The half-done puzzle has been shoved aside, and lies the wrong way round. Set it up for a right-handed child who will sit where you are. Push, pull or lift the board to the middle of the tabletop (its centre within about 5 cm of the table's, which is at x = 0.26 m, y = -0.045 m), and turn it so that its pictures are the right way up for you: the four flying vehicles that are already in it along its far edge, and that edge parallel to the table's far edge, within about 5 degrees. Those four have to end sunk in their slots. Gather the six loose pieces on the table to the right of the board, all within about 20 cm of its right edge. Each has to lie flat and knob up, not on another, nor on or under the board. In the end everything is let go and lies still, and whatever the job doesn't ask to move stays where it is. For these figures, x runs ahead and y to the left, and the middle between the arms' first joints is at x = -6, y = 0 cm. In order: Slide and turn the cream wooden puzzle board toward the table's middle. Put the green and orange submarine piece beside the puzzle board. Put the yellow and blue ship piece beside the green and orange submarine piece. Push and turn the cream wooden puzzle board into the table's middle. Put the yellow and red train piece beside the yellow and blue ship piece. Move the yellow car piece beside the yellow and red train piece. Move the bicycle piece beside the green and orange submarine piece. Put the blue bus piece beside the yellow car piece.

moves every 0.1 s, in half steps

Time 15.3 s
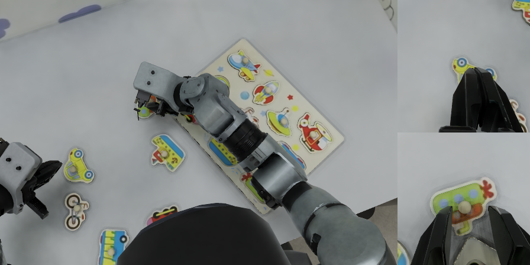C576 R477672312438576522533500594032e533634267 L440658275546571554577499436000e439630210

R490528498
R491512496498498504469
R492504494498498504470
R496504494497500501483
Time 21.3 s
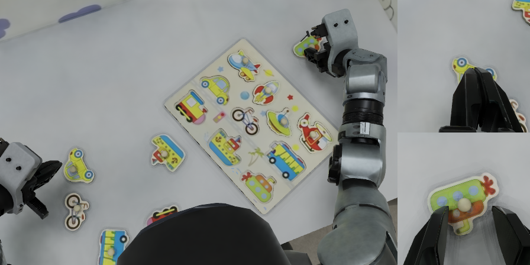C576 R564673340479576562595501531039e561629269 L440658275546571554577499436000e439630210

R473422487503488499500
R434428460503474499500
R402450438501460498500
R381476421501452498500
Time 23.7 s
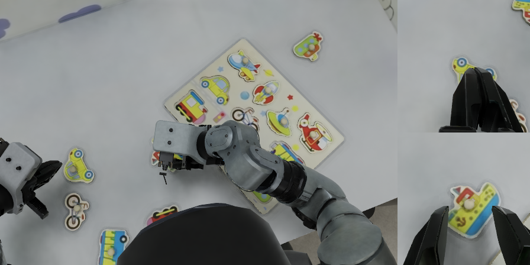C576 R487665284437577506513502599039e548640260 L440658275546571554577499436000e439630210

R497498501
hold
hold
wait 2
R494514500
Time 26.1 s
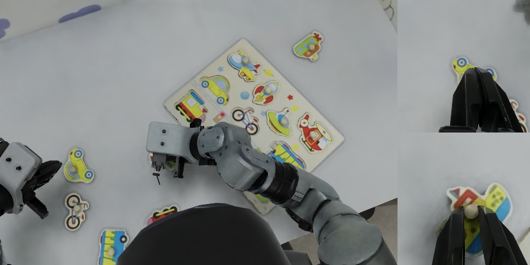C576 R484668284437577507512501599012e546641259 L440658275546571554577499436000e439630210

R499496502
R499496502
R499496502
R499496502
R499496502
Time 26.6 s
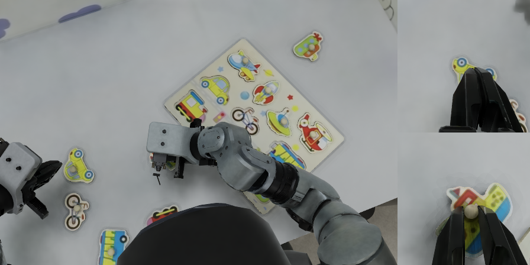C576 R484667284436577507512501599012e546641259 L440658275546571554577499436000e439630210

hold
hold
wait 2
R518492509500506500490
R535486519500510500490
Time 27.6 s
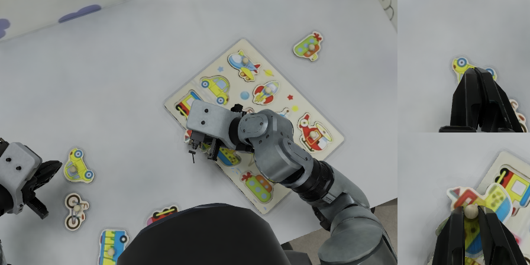C576 R504665294441578519531500595012e558639257 L440658275546571554577499436000e439630210

R627490570500538504490
R628490572500538504490
R632494574500540504490
R636494573501540503490
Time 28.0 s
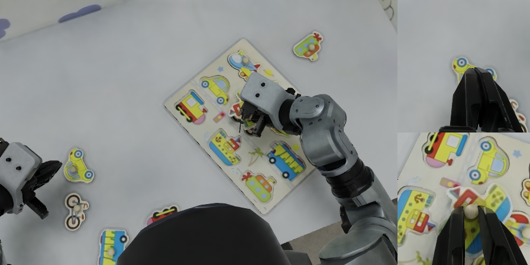C576 R526664305446577532551500586012e567637253 L440658275546571554577499436000e439630210

R639496572501540503490
R639496572501540503490
R642498571498540504490
R642498569498540504490
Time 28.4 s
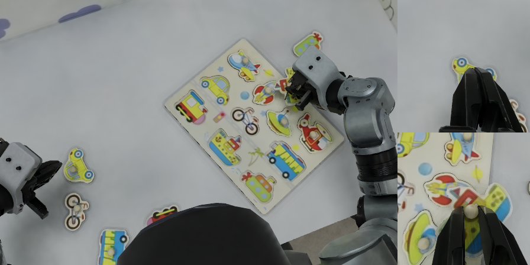C576 R549664317454577544569499572012e572633254 L440658275546571554577499436000e439630210

R639508566500540504490
R636520563500540504490
R599540543501528503490
R567552526499518502490
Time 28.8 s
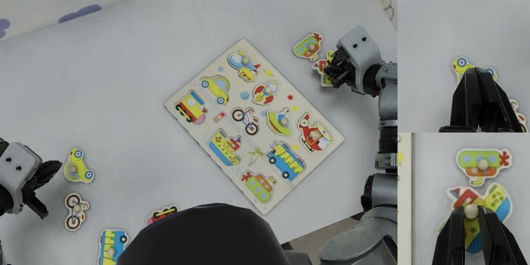C576 R568668327462577552581500558012e573629259 L440658275546571554577499436000e439630210

R532550507499510502490
R518538503
R509520499
R508506501
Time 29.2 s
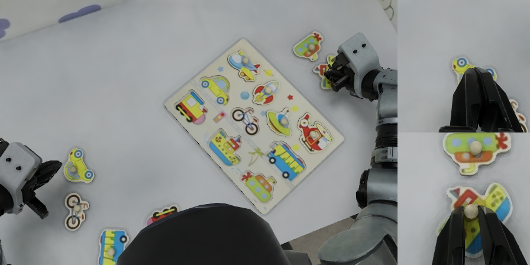C576 R570674328463577553583502556012e571629261 L440658275546571554577499436000e439630210

R507502499
R507500499
R507500499
R507500499
R507500499
R505500498
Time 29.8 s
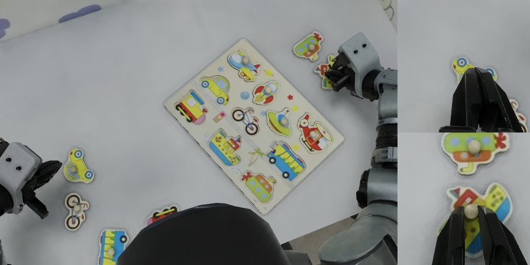C576 R571674328463577553583501556012e571629261 L440658275546571554577499436000e439630210

R504500500
hold
hold
hold
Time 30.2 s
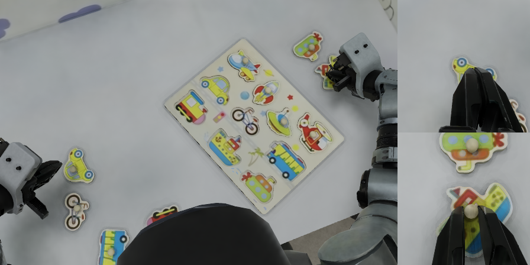C576 R571674328464577553583501556012e571629261 L440658275546571554577499436000e439630210

hold
R500496500500500500529
R500492500500500500529
R497486501500498500522 L517504516
R497482503 L535506532
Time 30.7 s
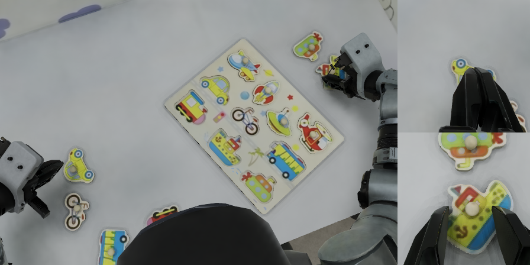C576 R572674327464578552584501555039e572629260 L442658277547570554576499435000e439631212

R496452494 L570510561500504500500
R499426482 L594516577
R500428437507496503484 L612522591497506501500
R499446398511494505484 L618528592495506502500
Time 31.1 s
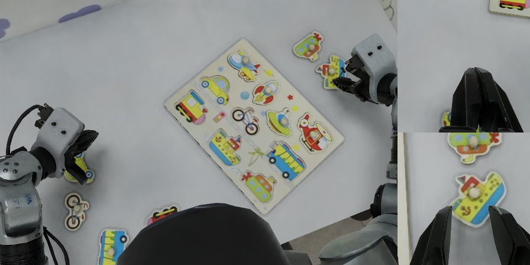C576 R574667318465579551583501555029e576629252 L458659292549569554574499433000e444634225

R497470371512492507468 L619530594495506502500
R495472375517492507476 L617532594492506503500
R498482378517492507489 L612530591494506504500
R501484382517492505500 L605530591496504505500
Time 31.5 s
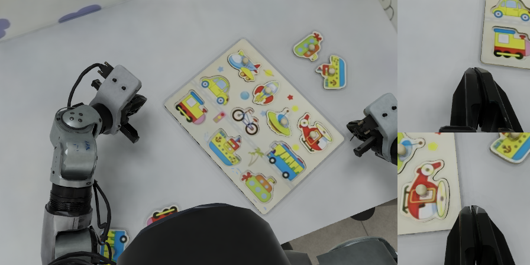C576 R574666294461575553582503557000e577631227 L479663309551570550572497431000e455634242

R502486410514492503500 L583526573498504506500
R501488434513492501500 L564518554498504506500
R500488470509494499500 L531510530
R500492485 L518502514
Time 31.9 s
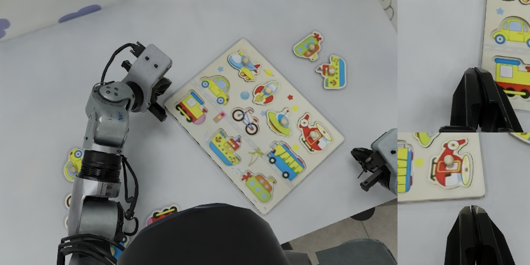C576 R575665283458572555580501560000e574630215 L488666317550572548572497430000e463631251

R500494496 L507496505
R500496496 L511490505504504502500
R502498494 L513490505504504502500
R502498494 L513490505504504502500
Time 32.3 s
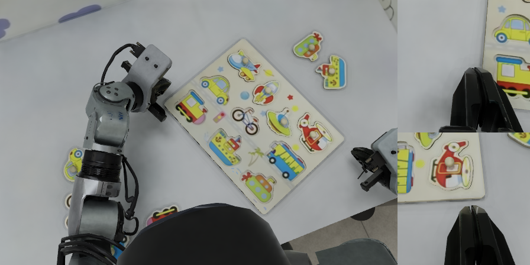C576 R575664283458572555580500560000e574630215 L488666317550572548572497430000e463631251

R502498496 L511492505
L507494503
L503496503
L501496503
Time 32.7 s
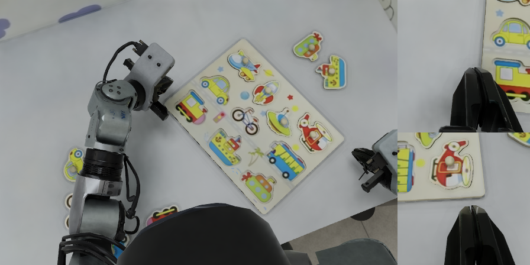C576 R575664283458572556580500560000e574630215 L489666318550571549571498430000e464630252

hold
hold
hold
R493520501 L503520499
R488538504 L504540500
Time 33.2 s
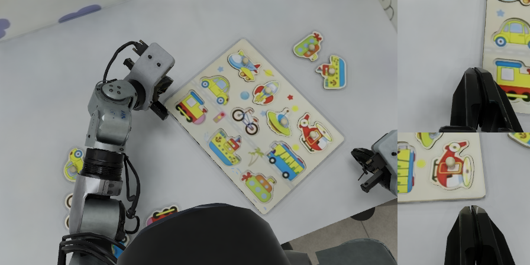C576 R574665283457571556580500560000e573630215 L489667318550571549571498429000e464630252

R485556505 L506554502
R487562505 L506558502
R490552504 L503548503
R493542501 L501534503
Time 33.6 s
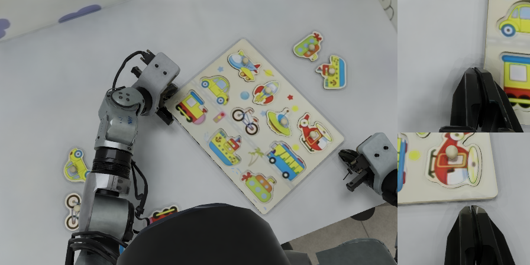C576 R572674284457571556580501560000e571633216 L490676318550572548571498429000e467631252

R495524502 L502516501
R494512504 L502506496
R492504508 L504504491
R490502509 L507502488
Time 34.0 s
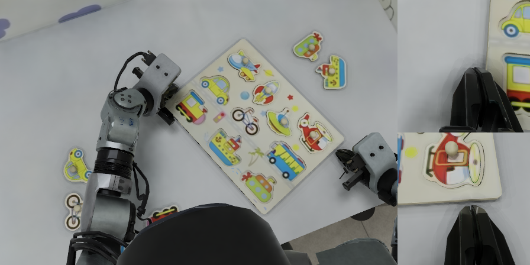C576 R571675285457571556580501560000e571634217 L491676318550571550571499430000e467632252

R488502525 L497502481498504499500
R488502540 L484504476498506499500
R487504553 L471504471498508499500
R485506557 L468504467498510499500
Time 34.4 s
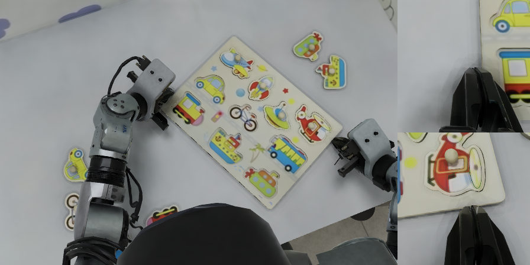C576 R570675292458571556580500560000e571636223 L487676315551571549569500428000e464634249

R483506558 L467504465498510499500
R481506557 L467504465498510499500
R477506555 L470502464498510499500
R475506555 L470502464498508499500
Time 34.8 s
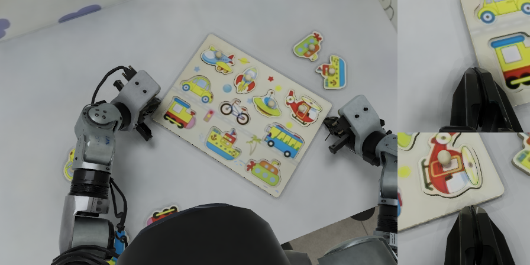C576 R566675302457571556580501560000e572637232 L481676310553571546565501424000e459635244

R473506554 L471502460498508499500
R471506555 L474502459497506497500
R467504554 L474502457497506497500
R463504552 L475502455497504497500
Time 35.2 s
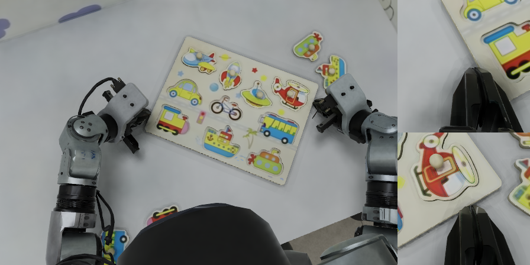C576 R561675312457571556581501559000e570638241 L476676304555571544562501421000e454637239

R461504549 L478502454497504497500
R459504548 L479502452
R457502547 L481502451497502497500
R455502546 L481502451
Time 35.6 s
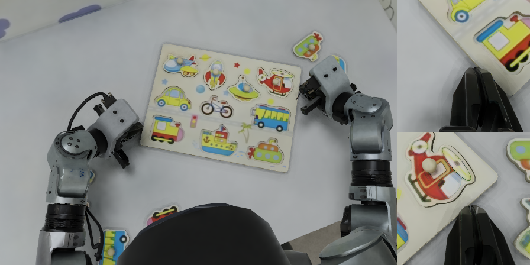C576 R555675320458571556581502559000e566639249 L473676296556571542560501420000e450638232

R451502545 L484502450497502497500
R448502543 L484502450
R445502540 L486502449
R442502537 L489502448
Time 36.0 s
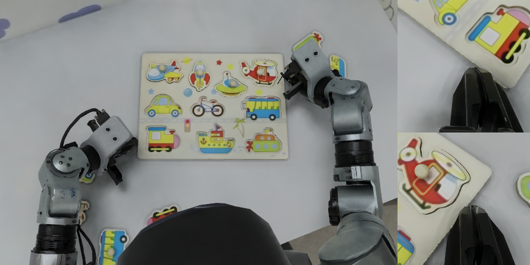C576 R547675328458571556581501559000e562638257 L470676289557571542559501419000e448639224

R441502534 L492502447
R437502532 L492502447
R437502528 L493502448
R434502525 L493502448
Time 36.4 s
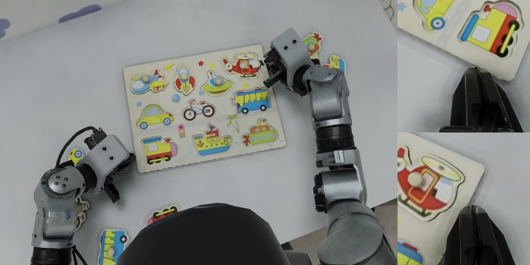C576 R538675333458571556581502558000e556637262 L470676280557571542559501419000e447639216

R437502522 L496502451
R441502517 L499502456498496499500
R454500511 L498502467e507502466
R465500507 L497502475
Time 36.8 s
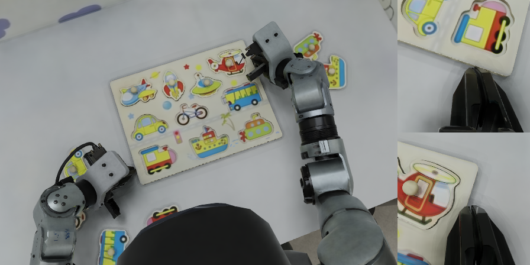C576 R531675336458571556581501558000e551636265 L470676274557570542559500419000e447639210

R475500503 L495502485
R480500501 L496502490
R484500498 L495504491
R484500498 L495504491
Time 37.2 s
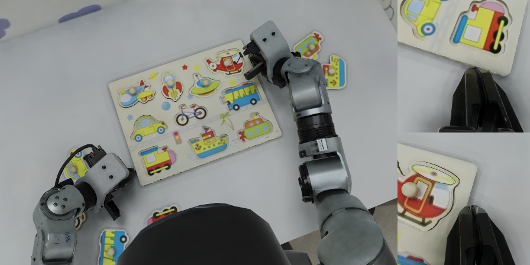C576 R530675337459571557581501558000e551636266 L470676274557570542559500420000e447639209

R484500498 L495506491
R486500498 L495506491
R490500498 L496504494
R494500500 L498502495
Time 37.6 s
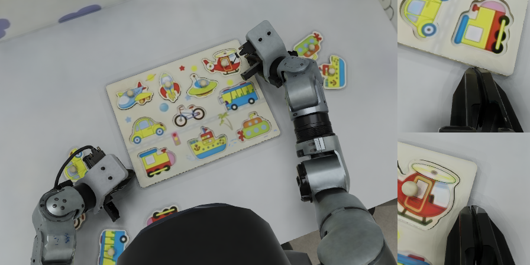C576 R528675337459572556580500560000e550636266 L470676273557570542560500420000e447639209

L497502497
L499502497
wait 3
R504492502 L497498497
R508484501 L495494496
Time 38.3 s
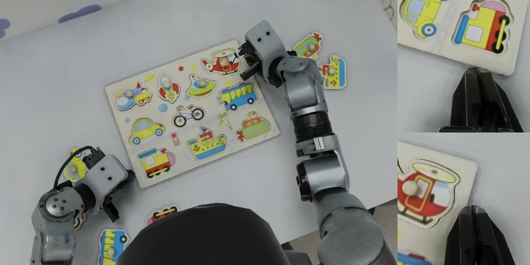C576 R528675336458573554580501560000e550635267 L469676273557571542560500420000e447639208

R509466504 L494490498
R513448510 L496486500
R503426488505488498514 L497482501
R489414463507476499509 L499482502
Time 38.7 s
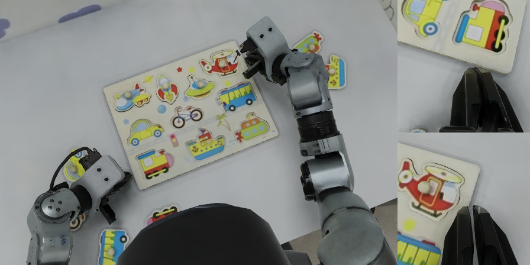C576 R527669333454574550576504564006e552635266 L468675272556572541560499420000e446638208

R467432428507456499530 L499476502
R451460404507444499523 L500470504
R443478390507434499520 L498460504
R438482388507432499508 L498454506
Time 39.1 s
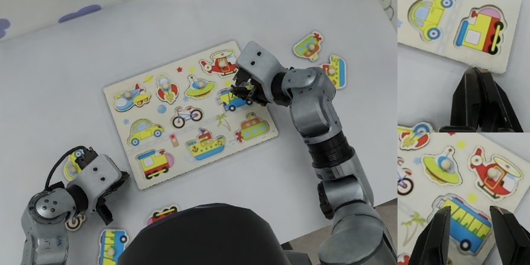C576 R519664315441574532552504586037e559637260 L468671272556572541560498420000e445637208

R436484387508430501500 L480452507503496499514
R437488385508432501500 L465452507503492499506
R439492384508432501500 L442464509502490501510
R439492384506432500500 L433476509502488501506
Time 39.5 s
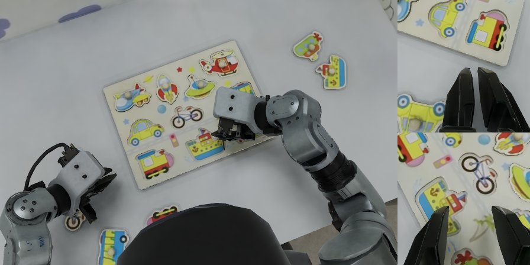C576 R508664294433574506513503599039e563638256 L461665272554572543564498423010e442634208

R440496382506432502500 L426490513502488501518
R444498379504432502500 L424496512502488501513
R445500380504432500500 L426498511504488502517
R445502380504432500500 L431500510504488502511
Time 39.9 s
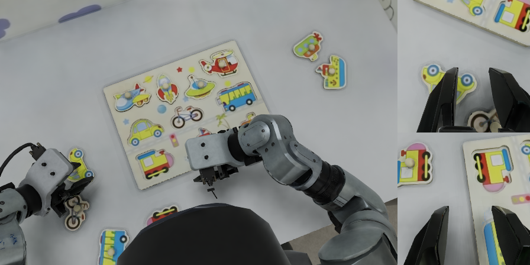C576 R497664272436573478471504596039e562638256 L449665273550573546570497428032e440632209

R446504385506434500500 L442500511504490502510
R448504384506436500500e460496533 L448498511504492502505
R460504408506450500500e463494532 L460498507504494502500
R471504428502462501500 L469496507
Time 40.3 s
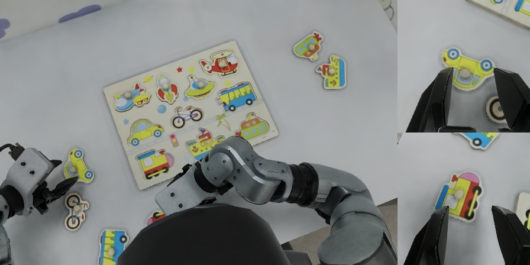C576 R488665254448575459439501579039e555638261 L441666273548573548573497432039e439631210

R484504459497480501500 L482494506
R493500486499494502500 L489492506
L493492506
R498496506 L493492506
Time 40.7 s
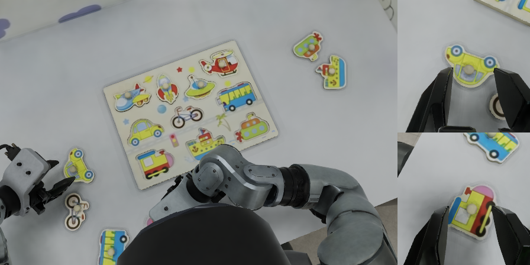C576 R487665250451574454434503575039e553638262 L440666273548573548573497432039e439631210

R497496507 L495492507
R497496507 L495492507
R496496505 L496494505
R498496506 L497496503
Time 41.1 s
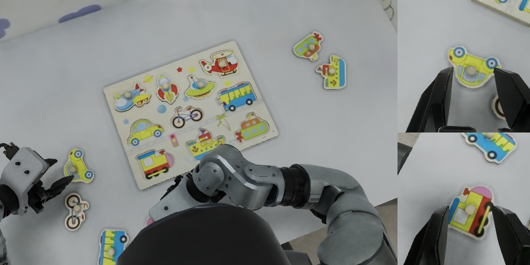C576 R487665250450574455435502576039e553638262 L439666274548573549573498432039e439631211

R498498504
hold
hold
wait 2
R498516499 L504516502
